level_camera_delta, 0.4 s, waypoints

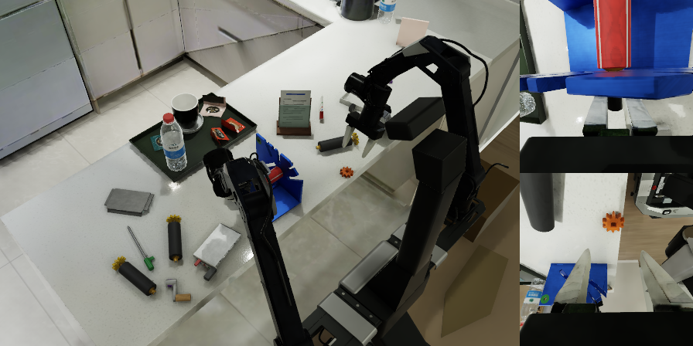R 281 1055 1016, -25 94 -24, 69 -1 -73, 62. L -48 1078 863, 22 83 52, 61 30 -73, 17. Camera 1148, 0 75 66, 100 0 0

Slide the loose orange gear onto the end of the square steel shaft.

R494498509502451501501 L500500500500500500486
